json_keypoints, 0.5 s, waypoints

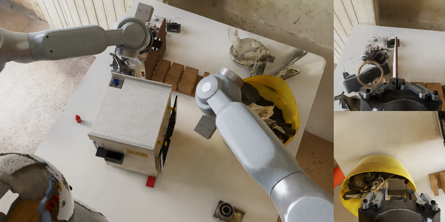R 544 -169 217, 40 -7 -91, 17 98 1, 42. L 695 169 165, 56 8 -83, 15 -99 0, 5. Camera 43 -229 1156, 40 22 -89, 47 -88 0
{"right": {"points": [495.6, -160.6, 326.4, 538.7, -199.0, 216.8, 549.5, -138.1, 217.1]}, "left": {"points": [628.3, 158.8, 264.7, 696.8, 156.4, 165.4, 693.0, 181.0, 165.3]}}

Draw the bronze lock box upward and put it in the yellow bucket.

{"right": {"points": [529.4, -181.0, 296.3, 575.6, -199.7, 186.6, 579.3, -180.1, 186.7]}, "left": {"points": [628.3, 158.6, 264.1, 696.5, 158.5, 164.8, 693.4, 178.3, 164.7]}}
